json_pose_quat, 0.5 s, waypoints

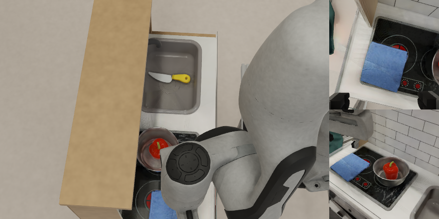R 310 153 127, 1 0 -100, 26 -97 0, 77. Camera 333 351 1033, 3 -42 -91, -100 -7 0
{"arm": {"position": [0.310, 0.153, 0.127], "rotation": [0.001, -0.991, -0.132, -0.003], "gripper": 0.077}}

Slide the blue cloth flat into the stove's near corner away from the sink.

{"arm": {"position": [0.309, 0.150, 0.130], "rotation": [0.000, -0.991, -0.130, -0.001], "gripper": 0.078}}
